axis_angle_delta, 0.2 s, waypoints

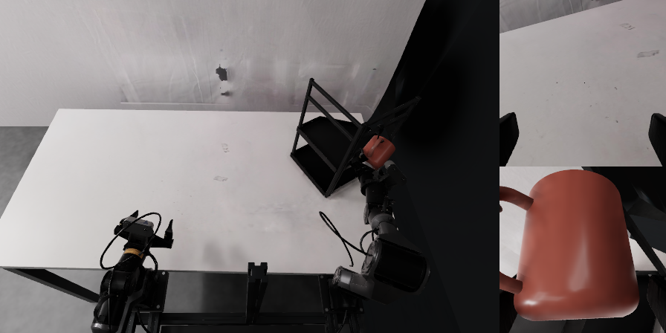R 360 -401 202, 94 -25 -22, -34 -72 -61, 100. L 173 280 145, 92 -9 -38, -17 -97 -19, 100. Camera -181 -2 951, 57 -1 -82, 1 -100 2

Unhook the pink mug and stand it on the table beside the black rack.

right position: 0.0 0.0 0.2; rotation: -0.30 -0.95 -0.05 1.2
